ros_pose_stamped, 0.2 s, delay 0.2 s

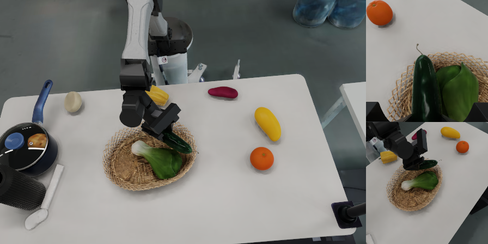R 457 6 89, 40 50 -77, 73 -69 -6, 38. Camera 826 75 879, -46 -1 -89, 5 100 -4
pose: {position: {x: 0.4573, y: 0.0059, z: 0.0886}, orientation: {x: -0.869, y: -0.362, z: -0.297, w: 0.161}}
gripper: {position: 0.0384}

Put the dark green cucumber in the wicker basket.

pose: {position: {x: 0.4523, y: -0.0020, z: 0.0575}, orientation: {x: -0.816, y: -0.441, z: -0.323, w: 0.190}}
gripper: {position: 0.0211}
